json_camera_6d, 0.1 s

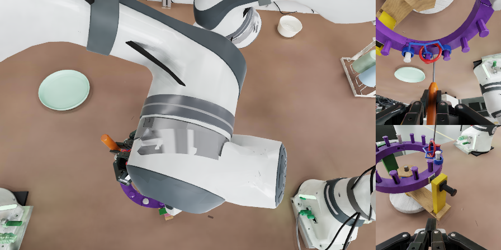R -55 -68 624, -48 82 32, -84 -53 12, 3. L -159 56 444, -75 1 66, -36 83 -42, 16. Camera 706, 10 -39 -92
{"right": {"position": [-0.055, -0.068, 0.624], "rotation": [-0.270, 0.215, -0.939, -0.837, -0.534, 0.119], "gripper": 0.003}, "left": {"position": [-0.159, 0.056, 0.444], "rotation": [0.552, 0.552, 0.625, -0.361, 0.834, -0.418], "gripper": 0.016}}

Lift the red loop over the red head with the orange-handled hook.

{"right": {"position": [-0.055, -0.068, 0.624], "rotation": [-0.269, 0.215, -0.939, -0.838, -0.532, 0.119], "gripper": 0.002}, "left": {"position": [-0.140, 0.052, 0.452], "rotation": [0.459, 0.516, 0.723, -0.338, 0.854, -0.395], "gripper": 0.000}}
